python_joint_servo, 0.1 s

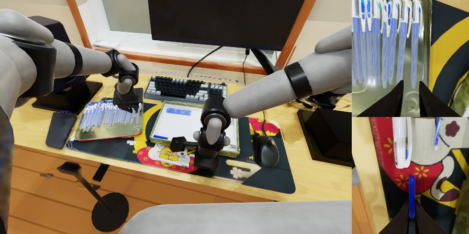R joints -81 20 -105 -101 80 51 8, 341 -33 14, 1 0 -100, 96 -27 1, 6. L joints -76 25 -92 -50 125 45 18, 563 218 59, 20 -3 -98, 4 -100 4, 18. Torso joints 538. Base. Camera 66 61 530, 69 -1 -72, -2 -100 -1
right.servo_j([-1.411, 0.343, -1.829, -1.758, 1.403, 0.887, 0.131])
right.gripper.move(0.006)
left.servo_j([-1.319, 0.437, -1.603, -0.876, 2.174, 0.781, 0.309])
left.gripper.move(0.018)
torso.move(0.538)
base.move(0.000, 0.000, 0.000)

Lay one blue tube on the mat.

right.servo_j([-1.424, 0.331, -1.848, -1.749, 1.414, 0.861, 0.124])
right.gripper.move(0.003)
left.servo_j([-1.303, 0.423, -1.599, -0.855, 2.161, 0.779, 0.301])
left.gripper.move(0.019)
